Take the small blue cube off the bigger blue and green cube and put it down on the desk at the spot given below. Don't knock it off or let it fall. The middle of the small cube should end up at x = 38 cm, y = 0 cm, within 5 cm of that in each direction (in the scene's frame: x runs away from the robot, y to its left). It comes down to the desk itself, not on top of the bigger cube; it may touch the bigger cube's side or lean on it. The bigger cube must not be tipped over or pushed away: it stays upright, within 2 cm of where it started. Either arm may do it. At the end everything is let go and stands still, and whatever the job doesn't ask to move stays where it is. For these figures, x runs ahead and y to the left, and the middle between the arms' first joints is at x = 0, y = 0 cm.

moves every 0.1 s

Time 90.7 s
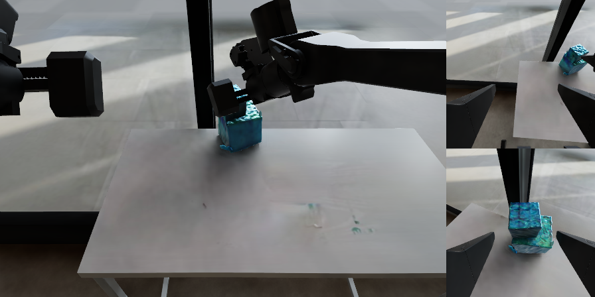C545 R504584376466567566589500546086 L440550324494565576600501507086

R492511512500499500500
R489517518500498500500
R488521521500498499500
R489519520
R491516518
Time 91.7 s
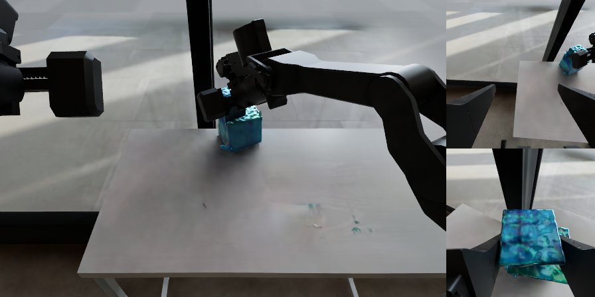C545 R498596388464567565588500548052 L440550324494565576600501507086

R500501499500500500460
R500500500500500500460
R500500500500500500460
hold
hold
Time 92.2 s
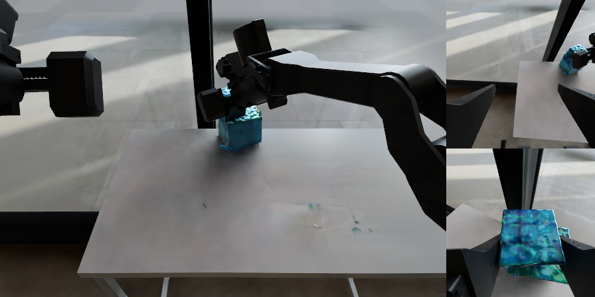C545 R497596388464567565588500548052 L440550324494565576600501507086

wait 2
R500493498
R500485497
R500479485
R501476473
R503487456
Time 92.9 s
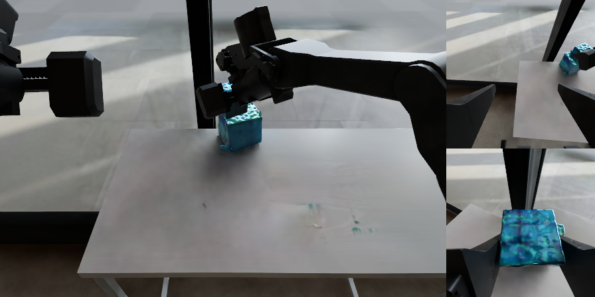C545 R498589380464568565587499549052 L440550324494565576600501507086

R504497446
R505513439
R505522436
R505532439
R503538442
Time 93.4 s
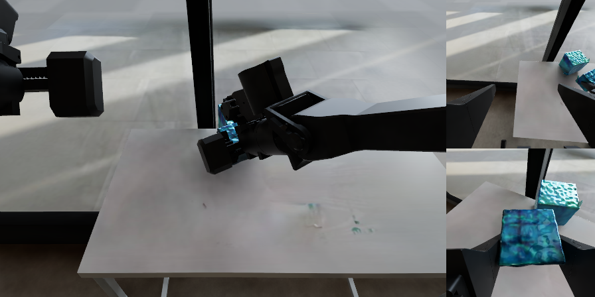C545 R501597349464567565587499549052 L440550324494565576600501507086

R503540455
R503539465
R502533479
R501528487
R500520494
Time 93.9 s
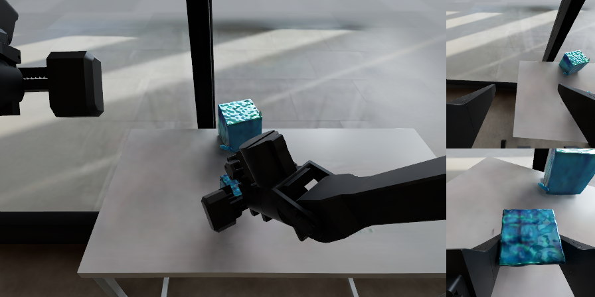C545 R502614336464567565587499549052 L440550324494565576600501507086

R500515497
R499510499
R499506500
R500503500
hold
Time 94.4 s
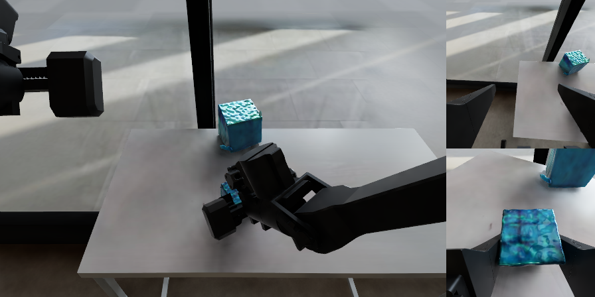C545 R502618335464567565587499549052 L440550324494565576600501507086

hold
hold
hold
R500499500500500500531
R500499500500500500531
R501496499500500500529
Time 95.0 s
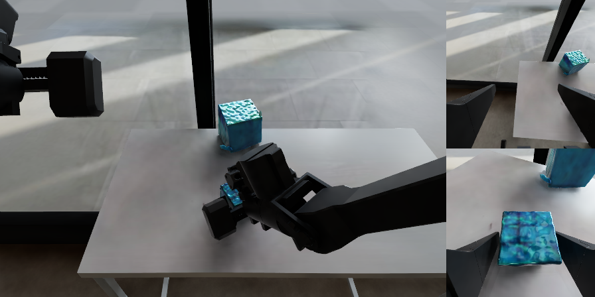C545 R502618335464567565587499549078 L440550324494565576600501507086

R501494497500500500508
R505483490
R509473484
R512465479
R512463477
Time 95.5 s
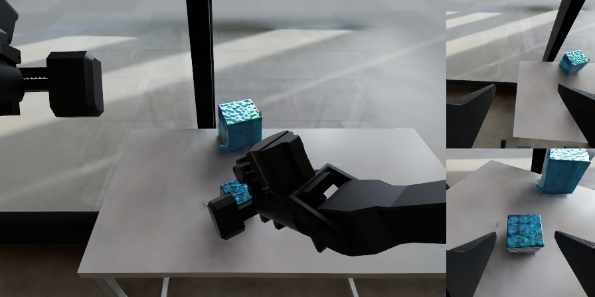C545 R506605329464567566587499549081 L440550324494565576600501507086

R510469481
R508477485
R504489492
R501496497
hold
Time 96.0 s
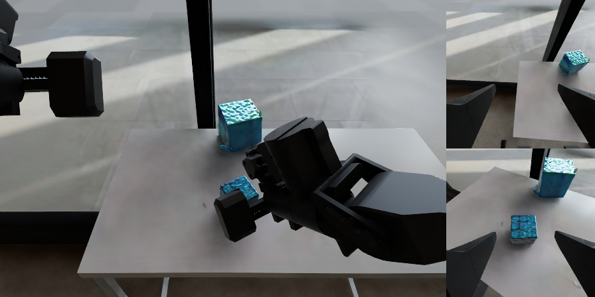C545 R508597324464567566587499549081 L440550324494565576600501507086

hold
hold
hold
hold
hold
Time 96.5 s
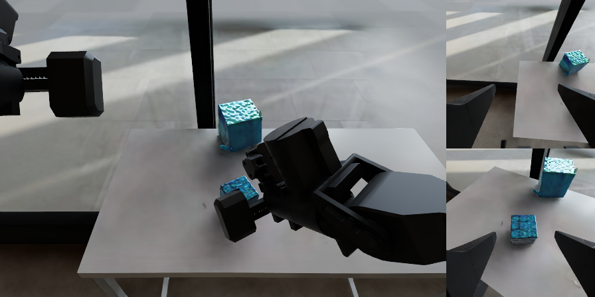C545 R509597324465567565587499549081 L440550324494565576600501507086

hold
hold
hold
hold
hold
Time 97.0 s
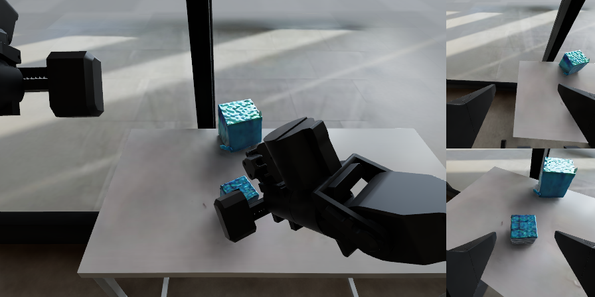C545 R509597324465567565587499549081 L440550324494565576600501507086

done
